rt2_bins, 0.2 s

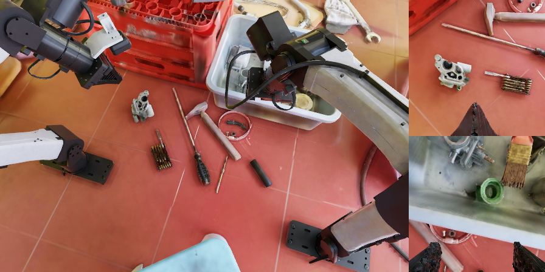R 282 -89 179, 34 10 -93, 23 -97 -2, 58. L 174 244 229, 29 -39 -87, -63 -76 14, 0. Camera -113 -59 728, 39 12 -91, 31 -95 1

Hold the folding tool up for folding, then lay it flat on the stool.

0 110 140 125 127 127 137 70 128 128 128 128 128 128 255
